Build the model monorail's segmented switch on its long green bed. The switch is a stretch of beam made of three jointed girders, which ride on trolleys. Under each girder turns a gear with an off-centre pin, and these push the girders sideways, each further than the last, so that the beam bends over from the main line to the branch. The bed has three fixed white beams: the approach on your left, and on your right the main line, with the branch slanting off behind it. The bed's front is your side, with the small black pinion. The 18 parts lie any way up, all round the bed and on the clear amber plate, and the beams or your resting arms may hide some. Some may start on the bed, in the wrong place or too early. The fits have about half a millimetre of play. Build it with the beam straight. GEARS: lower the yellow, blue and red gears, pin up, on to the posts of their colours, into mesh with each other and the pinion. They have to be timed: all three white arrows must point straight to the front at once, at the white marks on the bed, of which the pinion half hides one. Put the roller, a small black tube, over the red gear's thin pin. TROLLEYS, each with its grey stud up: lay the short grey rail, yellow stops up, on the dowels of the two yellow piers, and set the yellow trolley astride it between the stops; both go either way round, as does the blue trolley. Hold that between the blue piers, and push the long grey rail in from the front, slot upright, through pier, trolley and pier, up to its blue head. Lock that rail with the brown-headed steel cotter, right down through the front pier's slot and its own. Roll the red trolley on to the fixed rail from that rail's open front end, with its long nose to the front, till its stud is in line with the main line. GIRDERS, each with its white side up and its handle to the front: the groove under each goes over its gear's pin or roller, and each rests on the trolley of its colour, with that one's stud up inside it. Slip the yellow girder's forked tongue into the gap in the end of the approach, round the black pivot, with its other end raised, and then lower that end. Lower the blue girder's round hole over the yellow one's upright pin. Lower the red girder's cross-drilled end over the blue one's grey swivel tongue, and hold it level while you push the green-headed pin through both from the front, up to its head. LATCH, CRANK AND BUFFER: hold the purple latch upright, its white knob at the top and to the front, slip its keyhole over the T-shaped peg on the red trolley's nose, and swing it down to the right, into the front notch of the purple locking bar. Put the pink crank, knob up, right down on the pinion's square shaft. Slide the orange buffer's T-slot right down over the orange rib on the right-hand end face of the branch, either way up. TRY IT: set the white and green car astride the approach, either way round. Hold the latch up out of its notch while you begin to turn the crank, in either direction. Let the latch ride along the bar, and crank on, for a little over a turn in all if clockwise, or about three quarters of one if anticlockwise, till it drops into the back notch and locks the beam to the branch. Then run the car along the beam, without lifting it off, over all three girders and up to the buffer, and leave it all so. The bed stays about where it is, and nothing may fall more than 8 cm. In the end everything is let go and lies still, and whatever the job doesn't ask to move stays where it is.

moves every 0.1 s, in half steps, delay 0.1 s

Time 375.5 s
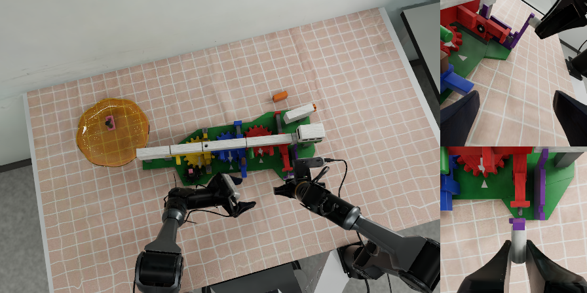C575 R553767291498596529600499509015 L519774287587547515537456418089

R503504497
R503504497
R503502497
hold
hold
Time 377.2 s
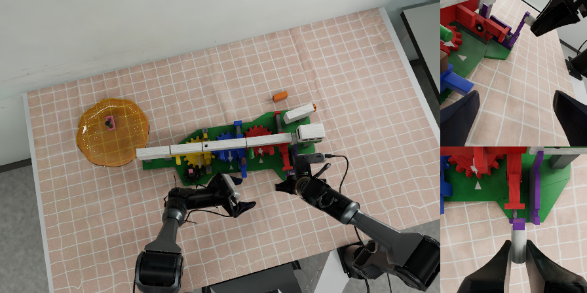C575 R554768293501597526600496509015 L519775287587547515537456418089

R492494506
R492494506
R492494506
R492494506
R495494505
R495496505
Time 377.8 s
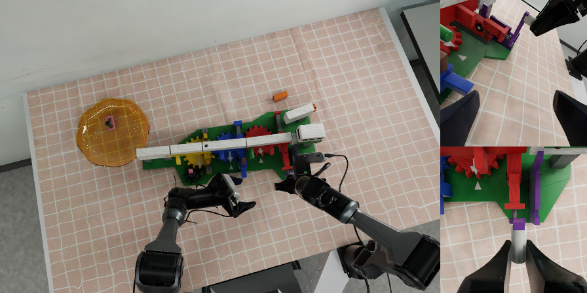C575 R554768294501597525600497508015 L519775287587547515537456418089

R497496503
R497496503
R497498503
R497498503
hold
R498498501
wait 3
R493496502503500503490
R487492501
R485492500
R487490503
R490494499
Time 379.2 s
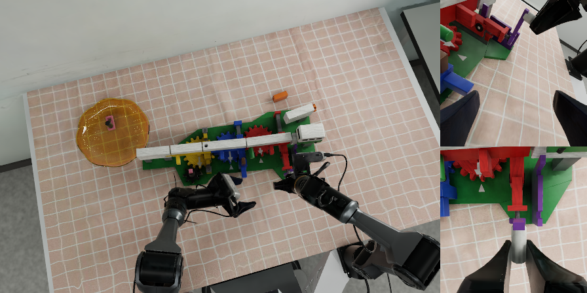C575 R553767294500597526600498508016 L519775287587547515537456418089

R489494501
R490494499
R492494500
R492494500
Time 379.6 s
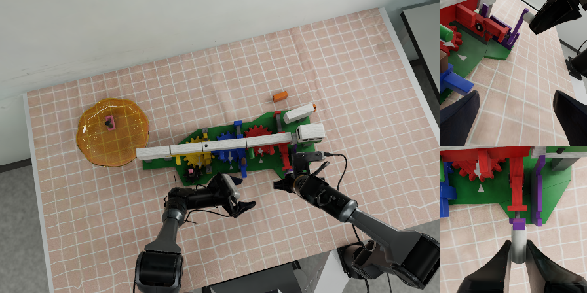C575 R553767294501597526600497507016 L519775287587547515537456418089

R492494500
R492494500
R492494500
R494494500
R494496500
R493496502
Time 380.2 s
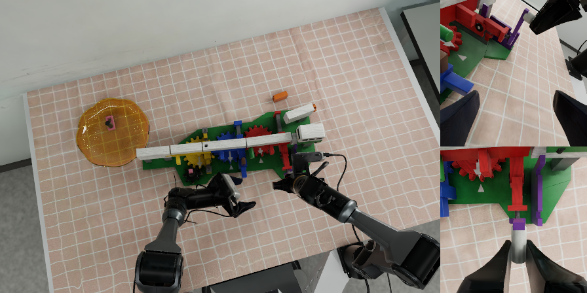C575 R553767294501597526600497507016 L519775287587547515537456418089

R493496502
R496496501
R496496501
R499500504
R505502505
R508504508
R508504510
R505504512
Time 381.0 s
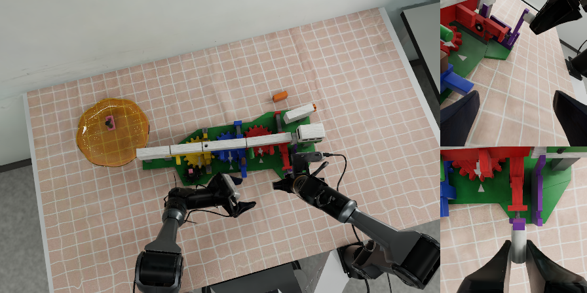C575 R553767294501597526600496508016 L519775287587547515537456418089

R502504515
R502504517
R502504515
R502504515
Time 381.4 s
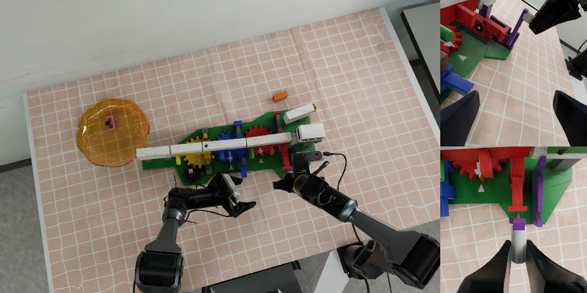C575 R553767295501597526600497508016 L519775287587547515537456418089

R503502513
R503502511
R504502509
R504502509
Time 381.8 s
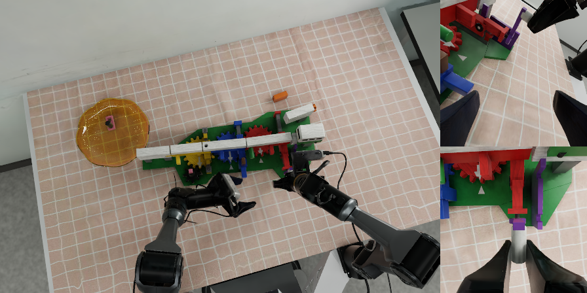C575 R553767296500597526600497508016 L519775287587547515537456418089

R502502507
R503502503
hold
hold
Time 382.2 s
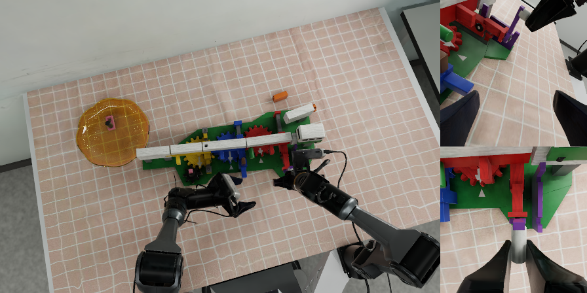C575 R553767297500596527600498508016 L519775287587547515537456418089

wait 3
R509502498498500514490
R515504498497500528490
R520504495495498540490
R521506493494498544490
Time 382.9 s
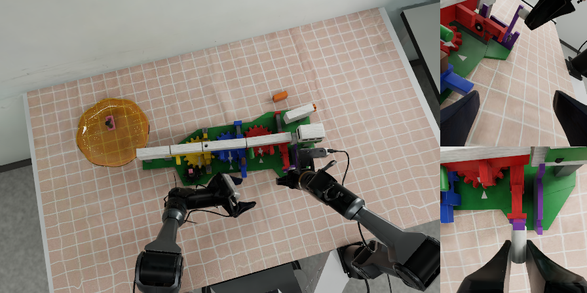C575 R554767297490596526599508508016 L519775287587547515537456418089

R521508493493500542490
R519508493493500540490
R517510492494500536490
R515510492494500536490
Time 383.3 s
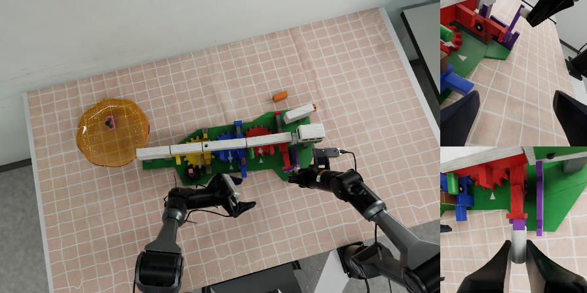C575 R557768298467592524595532508016 L519775287587547515537456418089

R513510489493500535490
R513510489493498535490
R511510489494498538490
R511512489493498542490
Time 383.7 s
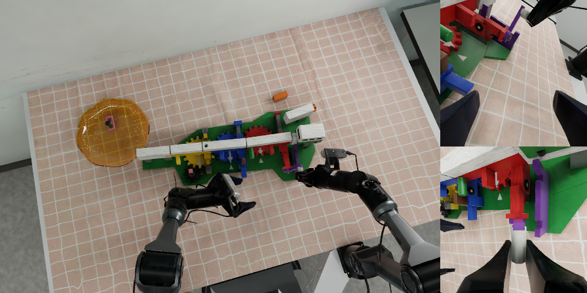C575 R559768298450584522586550508016 L519775287587547515537456418089

R511512489490500543490
R509512488491500541490
R508510488492500537490
R506510487492500537490
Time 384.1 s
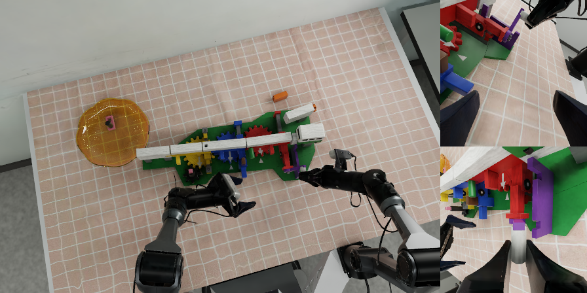C575 R562770298434572520574566507016 L519775287587547515537456418089

R506510487491500539490
R505510489492500537490
R503506490493502527490
R499502489493502517490
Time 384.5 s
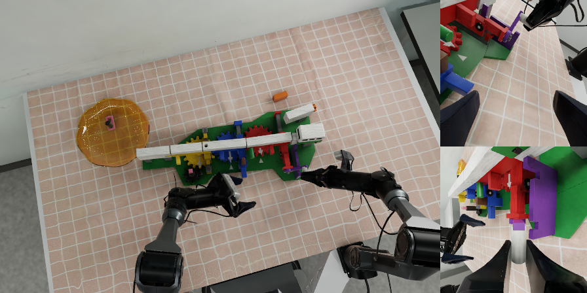C575 R563771298422560519562578507016 L519775287587547515537456418089

R499500489493504511490
R497500489494504509490
R497500489494504509490
R497500489494502509490
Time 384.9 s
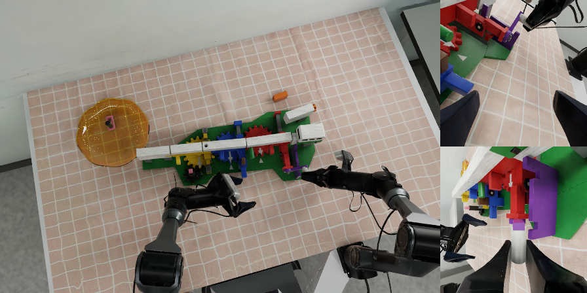C575 R563771298421558519560579507016 L519775287587547515537456418089

R499500489494502507490
R497500489494502507490
R497500489494500507490
R496500484494500507490
R495500480494500507490
R495500482495500505514
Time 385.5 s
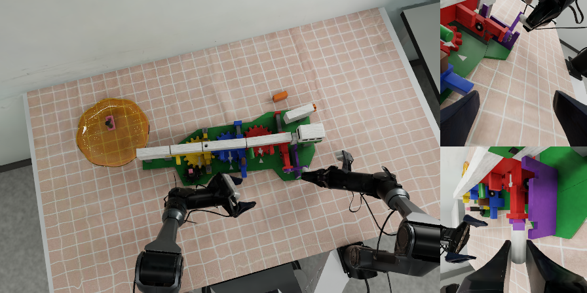C575 R563771298421558519560580506016 L520775287587547515537456418089

R496500482495500505506
R496500482495498505500
R489496480496496507500
R485494477496494507500
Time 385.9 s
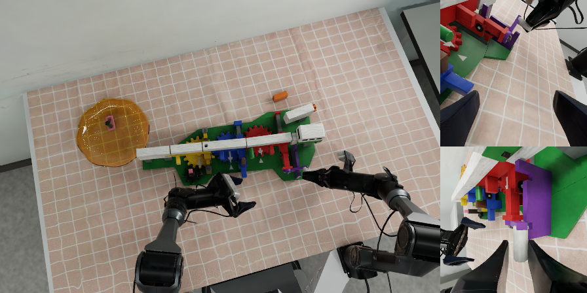C575 R565772299422559521561580504021 L520775287587547515537456418089

R485494479496494507500
R486492482496496507500
R487492486498496506500
R491494489498496506500
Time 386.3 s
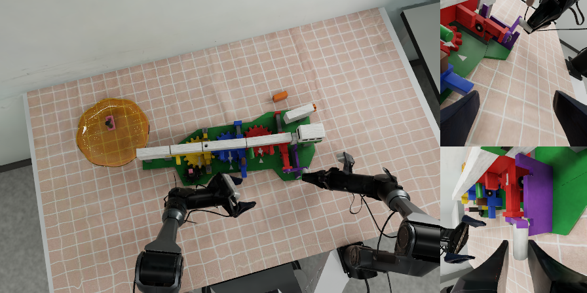C575 R564772297421558520559580503021 L520775287587547515537456418089

R499502496
R506510502
R512518503
R514524504
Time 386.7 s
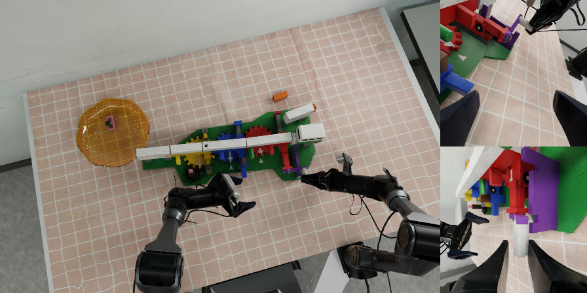C575 R564772296419556518558582505021 L520775287587547515537456418089

R512526503
R510526503
R510518503
R509518505
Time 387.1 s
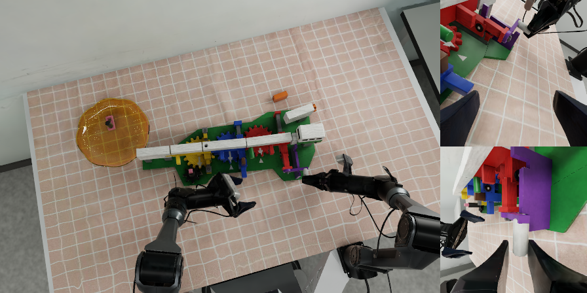C575 R565775296419556517557582506021 L520775287587547515537456418089

R509520506
R507520506
R507522506498506499500
R507524506499506498500
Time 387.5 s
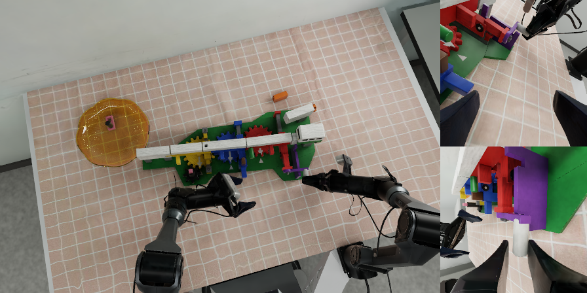C575 R565777296418555517557582506021 L520775287587547515537456418089

R507522506499506498500
R509518506499506498500
R507514506
R507512506
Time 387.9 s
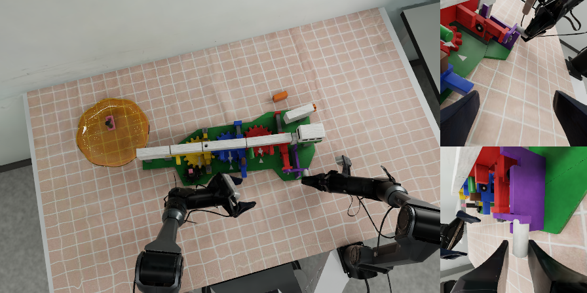C575 R565778296418555518557582506021 L520775287587547515537456418089

R507512504
R507512504
R507510504
R505506503
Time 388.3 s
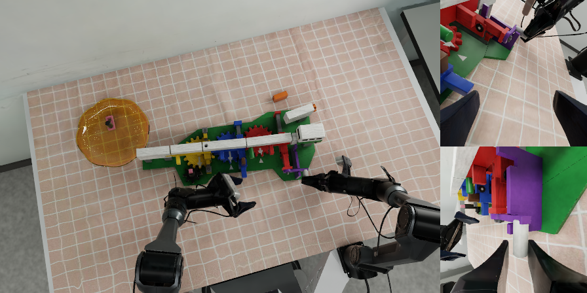C575 R566779296419556518557582504021 L520775287587547515537456418089

R503504503
hold
hold
hold
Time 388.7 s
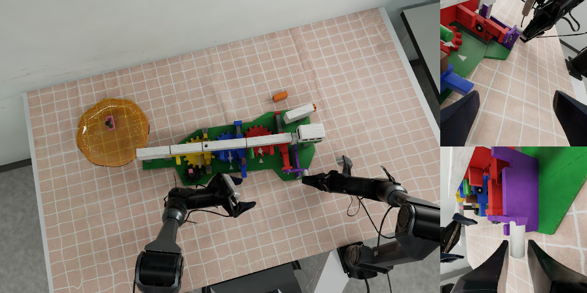C575 R566780297419556519558582503021 L520775287587547515537456418089

hold
R500500500500498500511 L485484508497498505460
R500500500500498500511 L469466516492496508460
R500498500500500500506 L440446531487488517475
L416432543485480525495
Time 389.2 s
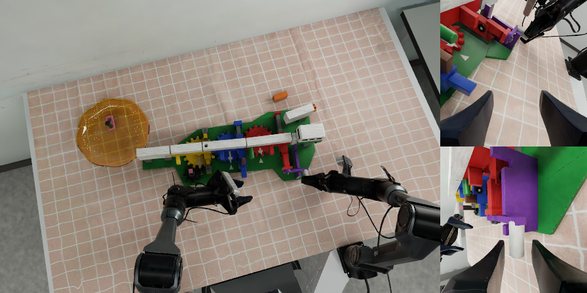C575 R566780296419556519558582503031 L516771289585551514540455421050

R519486497 L392432556485470533500
R539474492 L376436562486462538500
R551450501509496488500 L364446567488456538500
R553430512519488474500 L356454571492450537500
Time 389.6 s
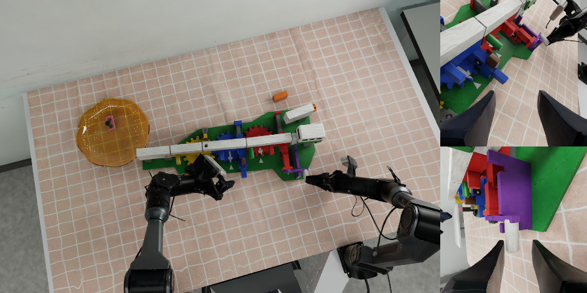C575 R570778297421557520559581502031 L501761298574564521558457431050

R550412528529488460540 L352460572494448536500
R548400538536490450540 L350460573497446534500
R544388537539498446540 L349456569502446532500
R541382534542504445525 L346456564504444530500
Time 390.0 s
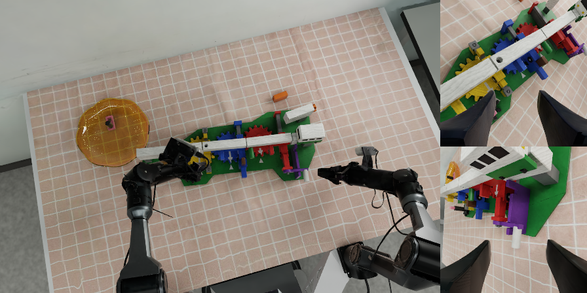C575 R580762303436571529577560521078 L475753310550579536583469454050

R537384518541512449512 L345460560505444526500
R534388505540518451500 L343460559508442525500
R531400494538522460500 L342470563511442522500
R530410489536524466500 L341478567515444521500
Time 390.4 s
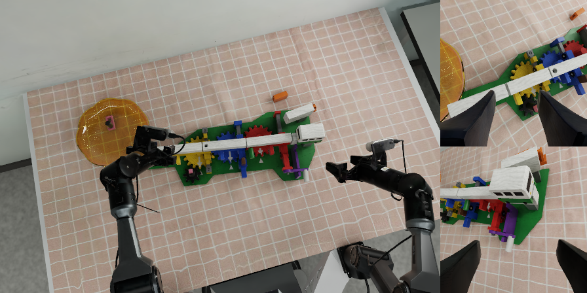C575 R584747304456578546590535527089 L455747318529583548595480476050

R526424488533524476500 L349508577518450519500
R524430488532522482500 L357532584518454517500
R519442491528518487500 L373562588519462513500
R516450494525514492500 L384578585520468512500
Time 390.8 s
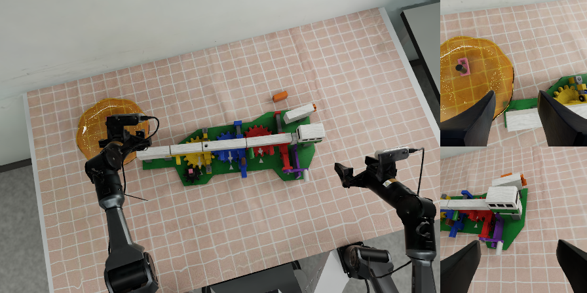C575 R588737301474574561596517520089 L433751330508581558599490501050

R511464499518510496500 L395586575519472513500
R504476501511506497500 L401586568517474513500
R501482502509504498500 L412576557518478511500
R501484504508502500500 L419566546518480511500
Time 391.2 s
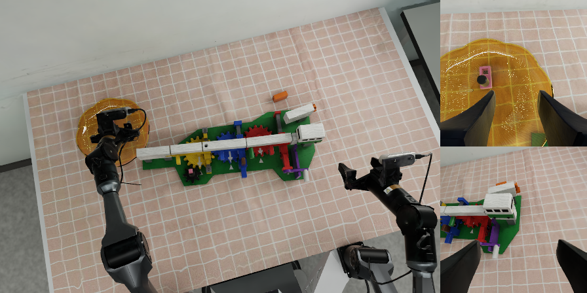C575 R590734300479572566598513517089 L418769341495578562599494514050

R501482504508502500500 L428552536515482512500
R501482504508500500500 L436542530513484512500
R501486504508500500500 L448528523511488511500
R501490504 L454518519512490509500
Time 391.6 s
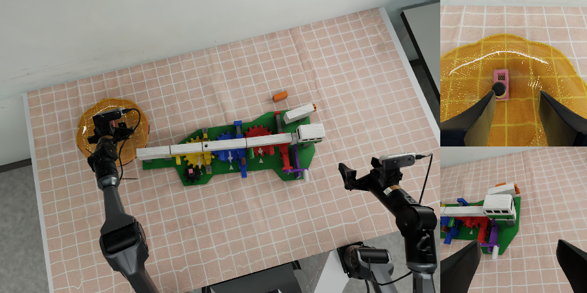C575 R590733301479570568598512517089 L408782346487575565597497523050

R499492502 L466510510509492506500
L475498508507494506500
L481484507507496506500
L483482508507496506500
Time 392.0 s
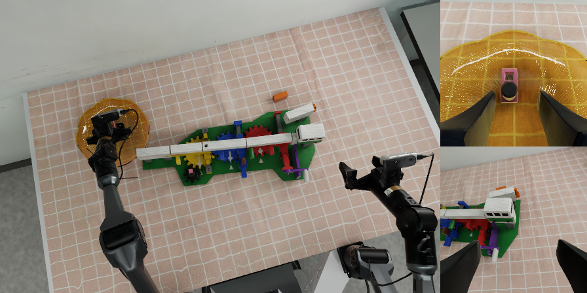C575 R590732301479569569598512517089 L406786346485574565597498525050

L484482506507498506500
L484482506507498506500
L486484505505498505500
L489488503
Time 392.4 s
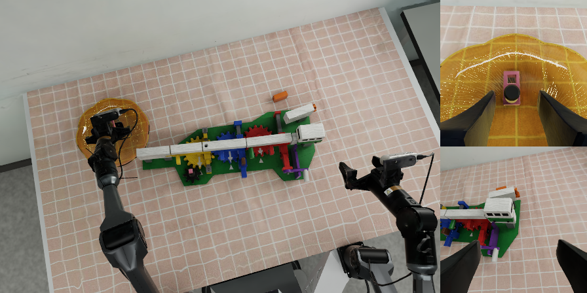C575 R590732301479569569598512517089 L405785347483573566597499526050

L495490503
L498494501
hold
hold
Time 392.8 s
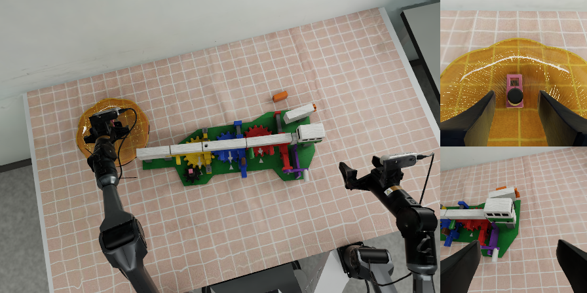C575 R590732301479569569598512518089 L404784347482572567597500526050

L494506513506498502500
L491514527509496505500
L489524532507496504500
L494538531
L500536525
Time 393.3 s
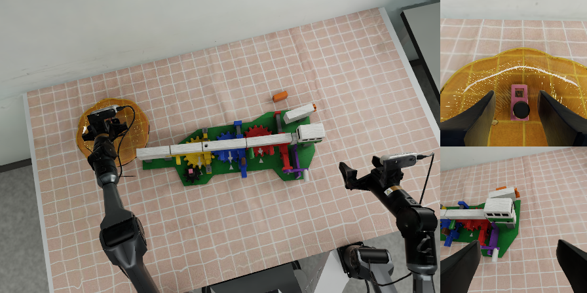C575 R590732301479569569598512518089 L401785351479568570596501529050

L505532520
L509526513
L514524510
L515520504
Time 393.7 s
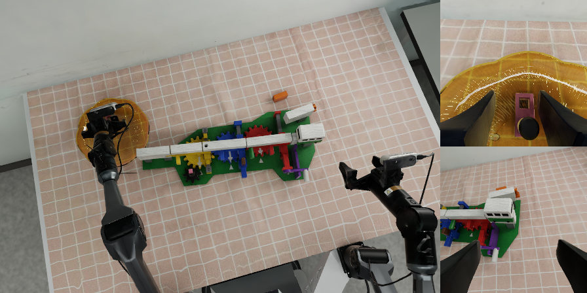C575 R590732301479569569598512518089 L399788354477567570595501530050

L516518502496504499500
L518516501496504499500
L516516500496504499500
L516516500496504499500
L516516500
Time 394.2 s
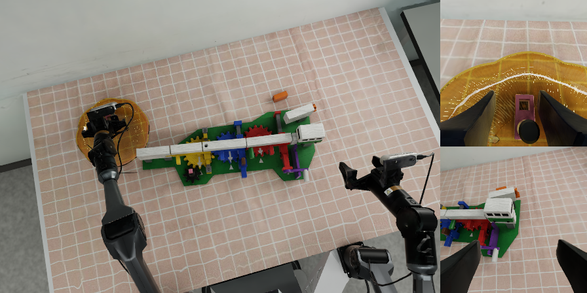C575 R590732301479569569598512518089 L399788355477567570596501530050

L515516500497502497460
L511514499497502497460
L507510498497500497465
L501508496496500499484
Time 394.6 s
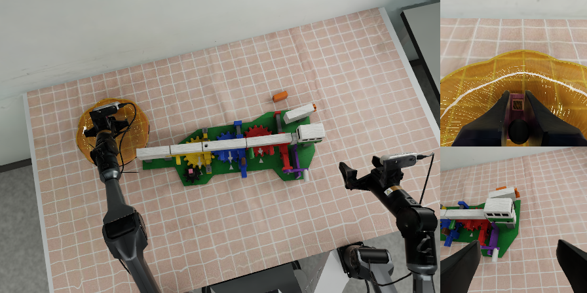C575 R590732301479569569598512517089 L401789355478568570596501528013

L501508496498500499487
L501508496498500499487
L501508496498500499487
L501508496
L501506496
L501506496
L501506496
L501506498
L501506498
L501506498
L501506498
L501504498
L501504498
L501504498
L501504498
L501504498
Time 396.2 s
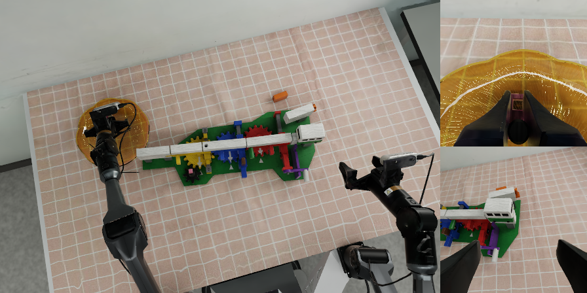C575 R590732301479569569598512517089 L401789355478568570596501528013

L501504498
L501504498
hold
L500504500
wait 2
L497476497
L493448496
L475434468495492509490
L457420445492486521490
L439408426495484534490
L431394419501486542490
